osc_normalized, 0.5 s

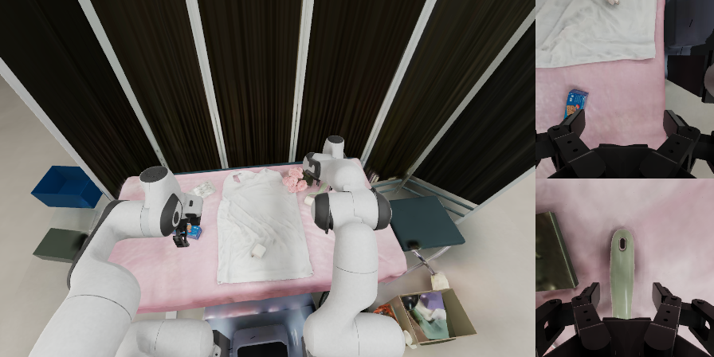R 707 -341 47, -3 0 -100, -51 -86 2, 58. L 332 250 311, -2 0 -100, -100 -1 2, 85. Camera -75 -44 1124, 62 0 -79, -3 -100 -3

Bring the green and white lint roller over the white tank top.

[-0.002, -0.001, -0.086, 0.004, 0.008, -0.004, -0.36, 0.000, 0.000, 0.000, 0.000, 0.000, 0.000, -1.00]
